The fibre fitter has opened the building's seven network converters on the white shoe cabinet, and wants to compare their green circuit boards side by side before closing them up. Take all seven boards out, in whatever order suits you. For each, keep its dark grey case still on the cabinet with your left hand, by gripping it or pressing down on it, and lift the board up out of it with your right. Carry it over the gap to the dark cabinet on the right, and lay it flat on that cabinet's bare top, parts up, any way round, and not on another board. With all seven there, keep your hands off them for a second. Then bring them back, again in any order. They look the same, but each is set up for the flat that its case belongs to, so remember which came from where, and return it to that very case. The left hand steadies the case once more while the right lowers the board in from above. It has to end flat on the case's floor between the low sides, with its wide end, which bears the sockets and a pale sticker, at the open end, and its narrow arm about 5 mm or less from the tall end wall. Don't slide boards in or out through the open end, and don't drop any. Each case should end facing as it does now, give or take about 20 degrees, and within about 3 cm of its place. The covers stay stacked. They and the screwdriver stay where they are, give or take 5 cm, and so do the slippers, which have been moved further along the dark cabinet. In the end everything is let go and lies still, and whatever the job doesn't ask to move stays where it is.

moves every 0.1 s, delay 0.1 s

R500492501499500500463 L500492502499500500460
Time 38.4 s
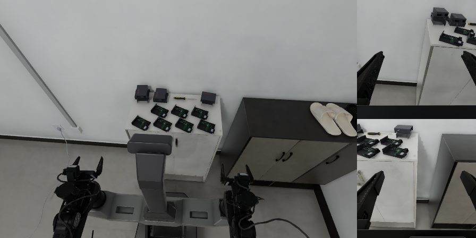C553 R565703334505505600600500495106 L399700343503504600600493497106

R500483502499500500463 L500483503499500500460
R501465507497500500477 L501467513496500500460
R502453512496500501495 L501454521495500500460
R503444525493500501500 L502452540491500500460
R503442535491500501500 L503455554489501500460
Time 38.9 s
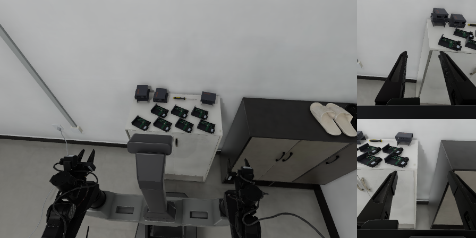C553 R565688337505506600600500495070 L400688349503512599600493498036

R504446549489500501500 L508472566486504502473
R505453558488500501500 L511484570487506504491
R501466568487498500500 L520501571487511505500
R497474573487496500500 L524511570488513505500
R487488577486492500500 L527524564488515506500
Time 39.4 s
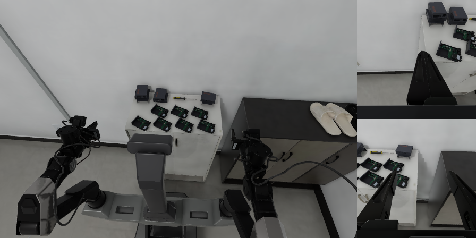C553 R566662360503519598600500496070 L406680381512534593599498487000

R482495579487490499500 L529531561489517506500
R472507577487488499500 L531539554491517504500
R466514574488487498500 L532544549492517504500
R457523568489485498500 L534551541492518504500
R452527563489485498500 L534554537494517503500
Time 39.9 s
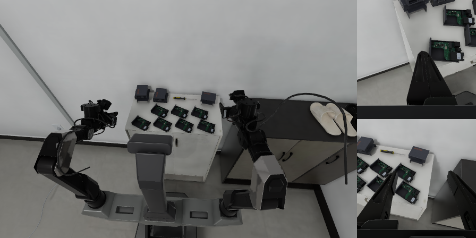C553 R555659393487535593599499515070 L421699407535551578591503458000

R446532555490485497500 L527552529495514502500
R442534549491484497500 L522548522496511501500
R437539540491484497500 L513533515499506500500
R436541535492485497500 L508520510501503499500
R433543527493484497500 L503507505
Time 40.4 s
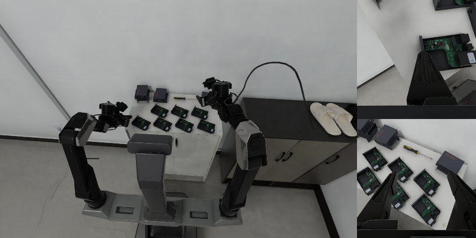C553 R529671415466547582592498539070 L432721418547558567581502441000

R432544521493484497500 L501501502
R431545514493484497500
R431546509494484497500 L500498500
R432548502494484496500 L500498501
R433549497495484496500
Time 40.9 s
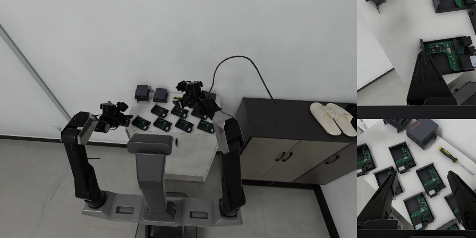C553 R497688422449555566578498562070 L433722419548557567580502440000

R433549491495485497500
R434549487495485497500
R436550483496485497500
R439551481496486497500
R448549481496488497500
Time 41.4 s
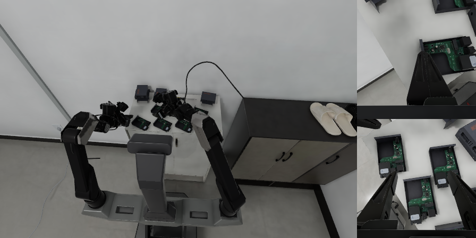C553 R467708416437561548560499580070 L433722419548556567580502440000

R456545483497490498500
R471535489498493498500
R482526496499496499500
R492514500
R497505501
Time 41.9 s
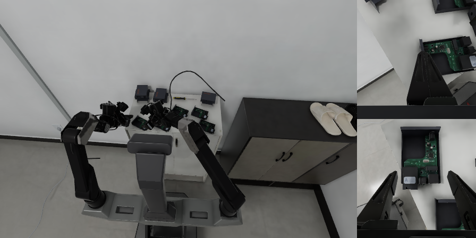C553 R451725410434565537549501587070 L433722419548556567580502440000

hold
hold
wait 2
R498507500 L501507498499500501500
R497514499501499500500 L502514497498500501500
R498518499 L502520496496500501500
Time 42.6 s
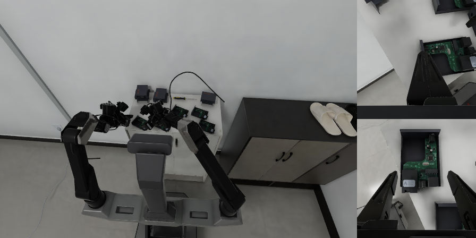C553 R450725411433563538549500587070 L433722419549556567580503440000

R498520500 L502522496495501501500
R498513501 L500517497496500501500
R499507500 L500514498497500500500
R500503500 L500508498
L499506498
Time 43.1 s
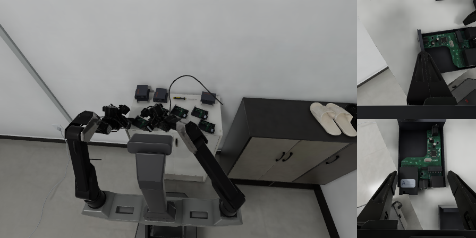C553 R450731411433564538549500587070 L433729419549559564580501439000

L499506497
L499506497
L499506497
L499506497
L499505497
L500505498
L500505498
L499505498
L499504498
L500504498
L500504498
L500504498
L500504498
L500504498
L499504498
L499503498
L500503498
L500504498
L500504498
R499501499 L500503498
R499502497 L500503498
R499502498 L500504498
R499501498 L499504498
L499503498
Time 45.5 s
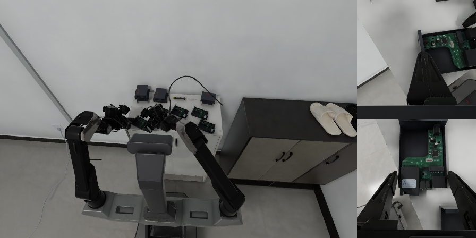C553 R450732411433564538549500587070 L433729419549559565580501439000

L500503498
L500504498
L500503498
L500503498
L500504498
L499504498
L499503498
L500503498
L500504498
L500503498
R500500500500499500474 L500503498
R500501500500499500474 L500504498
R501500500500500500486 L500503498
R501500500500500500487 L499504498
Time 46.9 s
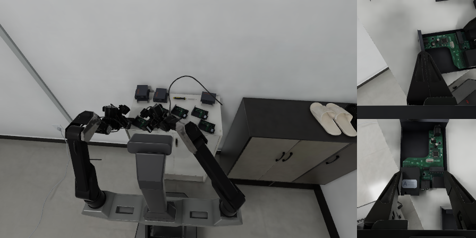C553 R449732411433564537548500588058 L433729419549559565580501439000

R501500500500500500487 L499504498
R501501500500500500487 L500503498
R503497500 L500502499
R505493500501500501490 L500501499
R506482498500500500490
R507471497
R508468499
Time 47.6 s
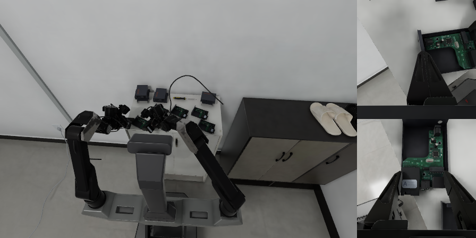C553 R451730409434566536548501588058 L433729419549559564579500439000

R509471501502501502490
R524480501501504501490 L502496501501500500500
R537487500500506500490 L503492503502500500500
R555488500501509500490 L503477503506500500500
R567483501502511502490 L503463504510500499500
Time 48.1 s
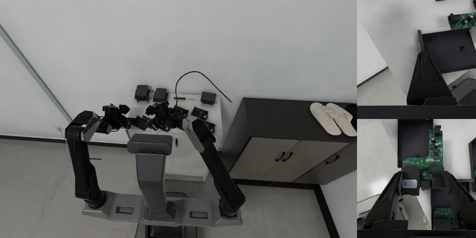C553 R462723408435566539552500586058 L433729419549560564580500439000

R575483499502513502490 L507460509511500498500
R578483500502515501490 L510461515511500498500
R577485498502515501490 L522467524509501498500
R577487498502514501490 L531468533508502498500
R578490498502515501490 L540472540507503498500
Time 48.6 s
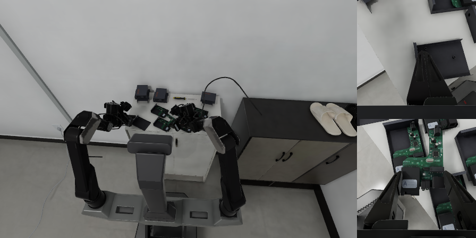C553 R497721407445566552569500573058 L438723421549559564579501439000

R579491499502515501490 L543474543507502498500
R578492499502515501490 L544476542507502497500
R579493499502515501490 L544477541507503497500
R578494498501515500490 L533478533508502497500
R579495498501516500490 L523477525508501497500
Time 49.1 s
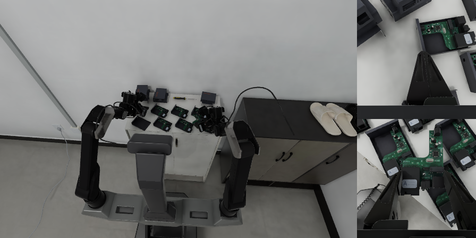C553 R533720406458565563584501554058 L456723437551560562577500436000

R579494498502516500490 L512476516507500497500
R580496498501516500490 L507473512508500497500
R579497498501515500490 L504474508508500498500
R580498497500515499490 L504474508508500497500
R580498497500516499490 L504474507508500497500
